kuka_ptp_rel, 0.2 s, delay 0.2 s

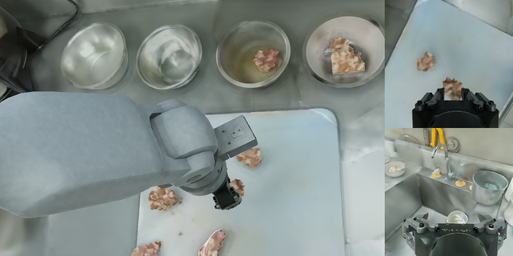R joints -130 35 109 91 39 -22 -75, 309 -591 240, 72 38 -57, 48 -88 2, 102. L joints 101 72 -38 -128 -114 26 9, 300 206 94, 0 -1 -100, -87 -50 0, 33. Camera 153 11 873, 31 33 -89, 10 -95 -31

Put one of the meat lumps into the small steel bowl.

L: PTP_REL {A1 2.65, A2 0.66, A3 3.92, A4 9.11, A5 4.60, A6 -2.19, A7 8.21}
L: GRIP(0.0)
